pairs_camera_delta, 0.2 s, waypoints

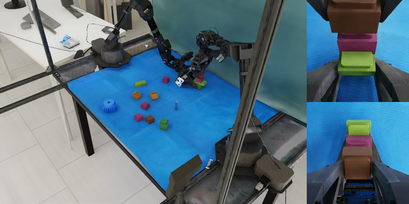R 240 -149 1416, 1 76 65, -60 52 -60, 31. L 232 -92 1470, 74 66 -14, -58 52 -62, 31. Camera 891, 0 -77 -64

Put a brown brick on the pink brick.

R: position x=+1 y=+7 z=+3 rotation rx=-0.6 ry=+0.1 rz=-0.2 grip=-15 | L: position x=+0 y=+0 z=+0 rotation rx=+0.0 ry=+0.0 rz=+0.1 grip=-15
